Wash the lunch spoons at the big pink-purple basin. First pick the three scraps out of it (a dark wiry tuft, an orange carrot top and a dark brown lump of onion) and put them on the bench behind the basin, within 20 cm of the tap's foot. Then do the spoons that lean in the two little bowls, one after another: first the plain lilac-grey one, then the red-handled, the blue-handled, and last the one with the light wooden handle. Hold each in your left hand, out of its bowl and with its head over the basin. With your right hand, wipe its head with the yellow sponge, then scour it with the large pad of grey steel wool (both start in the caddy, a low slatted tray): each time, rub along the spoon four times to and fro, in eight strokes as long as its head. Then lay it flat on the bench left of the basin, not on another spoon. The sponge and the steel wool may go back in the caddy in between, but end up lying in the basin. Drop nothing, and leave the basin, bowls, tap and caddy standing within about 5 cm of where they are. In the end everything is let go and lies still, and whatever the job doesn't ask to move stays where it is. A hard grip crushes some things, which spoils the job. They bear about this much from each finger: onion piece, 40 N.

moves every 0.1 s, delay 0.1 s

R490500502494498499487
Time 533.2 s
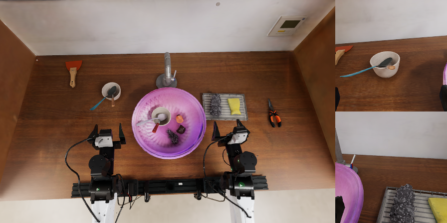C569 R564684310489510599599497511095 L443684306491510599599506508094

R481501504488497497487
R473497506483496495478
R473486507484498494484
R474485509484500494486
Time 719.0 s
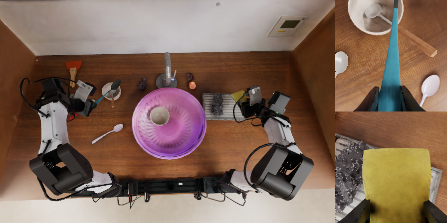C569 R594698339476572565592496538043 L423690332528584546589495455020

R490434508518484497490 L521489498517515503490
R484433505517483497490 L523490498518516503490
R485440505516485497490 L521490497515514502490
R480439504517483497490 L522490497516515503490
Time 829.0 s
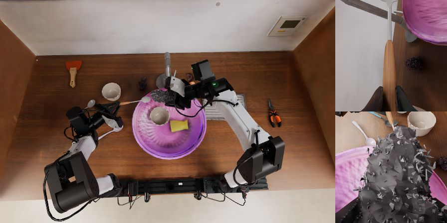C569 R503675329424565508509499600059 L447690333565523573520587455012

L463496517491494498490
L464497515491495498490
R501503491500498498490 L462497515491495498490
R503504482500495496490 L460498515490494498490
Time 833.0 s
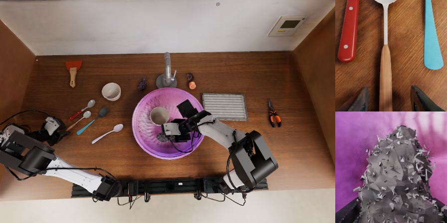C569 R510720300450586490478499598059 L377725311548575546570498429040

L501502499
hold
R500500500500500500518 L500489500
R500500500500500500518 L500478500
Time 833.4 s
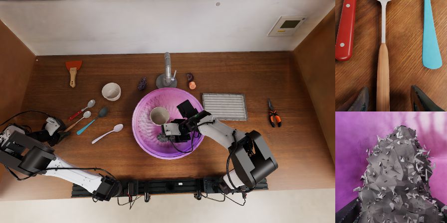C569 R510720300450586490478499598063 L377726310548575545571497429040

R500500500500500500512 L499464501
L495450503502500503500
L489451506504500507500
R500483500 L487447507505500509500
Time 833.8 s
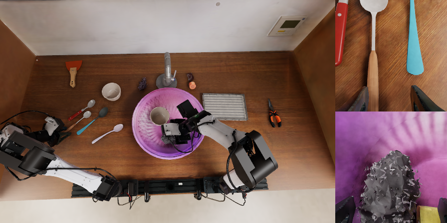C569 R510720300450586490478499598075 L379720309552574543570491429040

R500466499 L490446506504500507500
R499451503 L492456505504500506500
R493439512507500504500 L491467506504500507500
R492441513508500505500 L493475505504500506500
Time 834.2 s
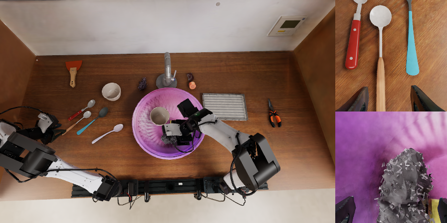C569 R512712298453587485478505597075 L378712310551574543570493429040

R494453510506500504500 L495478504504500506500
R495461507505500503500 L494478504504500506500
R496465506505500503500 L495478504504500505500
R496466506505500503500 L495480504503500505500
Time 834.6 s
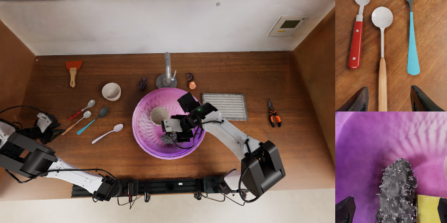C569 R511703299453587486478504597075 L378710310550575544571495429040

R496467506505500503500 L497487503502500503500
R496470506505500503500 L499494501
R497472505505500503500
R497473505505501503500
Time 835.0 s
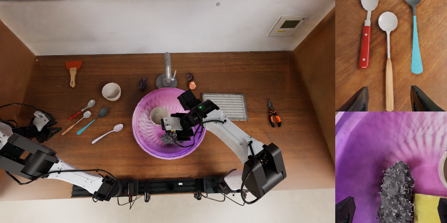C569 R511698299453587486478504597075 L377706311547575545571498429040

R497473505505501503500
R497472505505501503500
R498475505505501503500
R498478504505501503500
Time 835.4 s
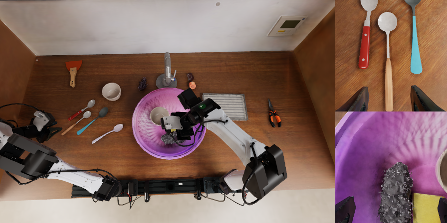C569 R510696299452587487478503597075 L377706310548575545571498429040

R498481504504501503500
R498482504504501503500
R498482504504501503500
R499482504504501502500
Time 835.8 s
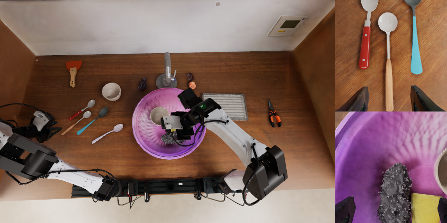C569 R510695300452587487478502597075 L377706311548575546571498429040

R499485503503501502500
R499491502
R500497501
hold
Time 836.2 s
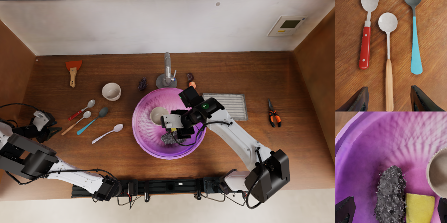C569 R510691300450586490478498598075 L377706311548575546571498429040

hold
hold
hold
hold
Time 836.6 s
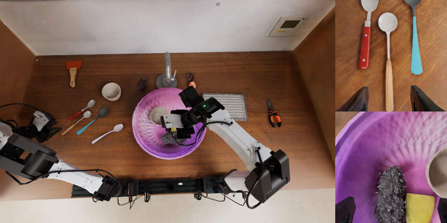C569 R510691300450586490478498598075 L377706311548575546571498429040

hold
hold
hold
hold
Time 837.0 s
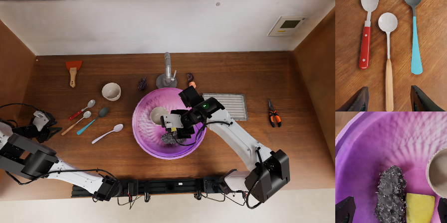C569 R510691300450586490478499598075 L377706311548575546571498429040

hold
hold
hold
hold
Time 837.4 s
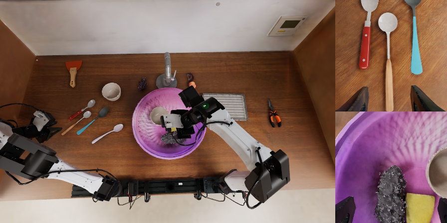C569 R510691300450586490478499598075 L377706311548575546571498429040

hold
hold
hold
hold
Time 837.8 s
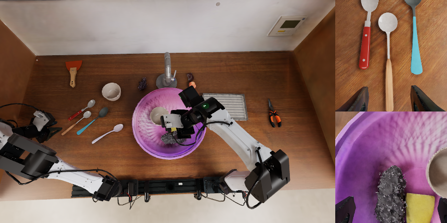C569 R510691300450586490478499598075 L377706311548575546571498429040

done
